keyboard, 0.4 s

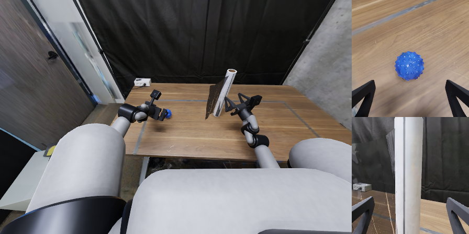R 308 362 499, -34 -31 88, 93 0 36, 89. L -93 452 488, 43 61 67, 84 0 -54, 89. Base. Camera 555, 0 72 69, 100 0 0

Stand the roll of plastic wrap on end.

R> d51 f5 s7 k3 q1 l1 B 0 0 -0.1
